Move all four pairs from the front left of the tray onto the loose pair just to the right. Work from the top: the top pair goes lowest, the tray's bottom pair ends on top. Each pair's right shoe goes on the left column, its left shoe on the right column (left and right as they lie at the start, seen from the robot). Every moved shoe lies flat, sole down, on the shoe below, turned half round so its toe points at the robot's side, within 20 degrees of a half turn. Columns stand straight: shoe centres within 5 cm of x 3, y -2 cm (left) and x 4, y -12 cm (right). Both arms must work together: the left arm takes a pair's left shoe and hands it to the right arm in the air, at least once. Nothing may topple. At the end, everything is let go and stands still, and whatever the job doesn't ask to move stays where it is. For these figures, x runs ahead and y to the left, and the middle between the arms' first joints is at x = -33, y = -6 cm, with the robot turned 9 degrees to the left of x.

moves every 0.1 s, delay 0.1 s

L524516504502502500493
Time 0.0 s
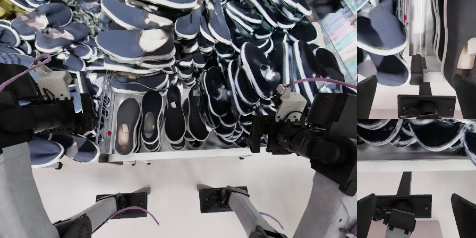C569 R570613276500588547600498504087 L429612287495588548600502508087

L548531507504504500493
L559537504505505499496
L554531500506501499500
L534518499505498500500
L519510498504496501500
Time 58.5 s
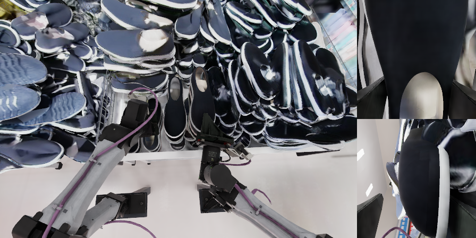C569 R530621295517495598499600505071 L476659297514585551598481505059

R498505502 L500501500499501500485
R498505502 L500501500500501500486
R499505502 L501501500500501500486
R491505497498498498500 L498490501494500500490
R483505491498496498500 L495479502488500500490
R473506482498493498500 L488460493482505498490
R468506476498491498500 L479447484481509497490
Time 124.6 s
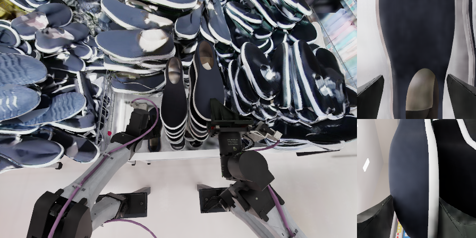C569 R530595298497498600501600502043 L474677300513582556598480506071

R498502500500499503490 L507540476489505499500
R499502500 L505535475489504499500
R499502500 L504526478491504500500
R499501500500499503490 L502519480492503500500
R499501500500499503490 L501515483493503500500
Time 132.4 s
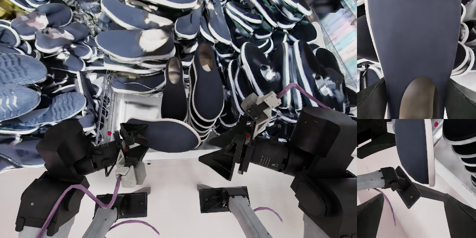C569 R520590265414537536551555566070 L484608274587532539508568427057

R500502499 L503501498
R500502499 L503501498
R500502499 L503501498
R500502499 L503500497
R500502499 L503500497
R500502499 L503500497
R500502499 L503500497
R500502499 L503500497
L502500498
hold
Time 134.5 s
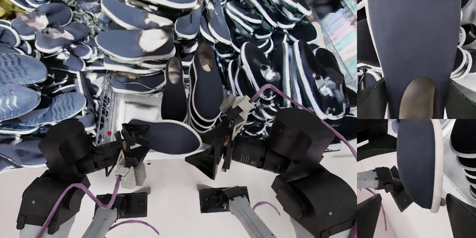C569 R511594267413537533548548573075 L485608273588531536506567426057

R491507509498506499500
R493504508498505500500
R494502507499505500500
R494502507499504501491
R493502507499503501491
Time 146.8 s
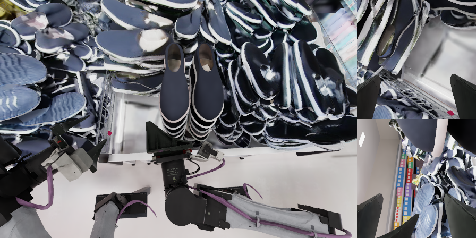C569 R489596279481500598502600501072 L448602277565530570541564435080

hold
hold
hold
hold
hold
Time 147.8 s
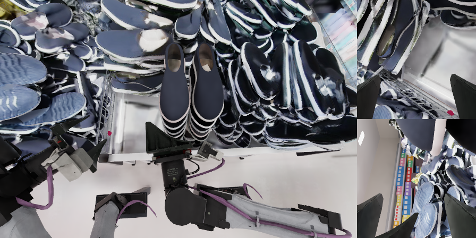C569 R488596279481500598502600501072 L448602277565530570541564435080

hold
hold
hold
hold
hold
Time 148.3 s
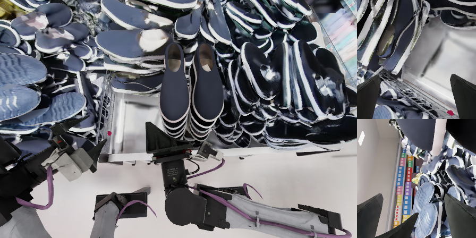C569 R488596279481500598502600501072 L448602277565530570541564435080

done
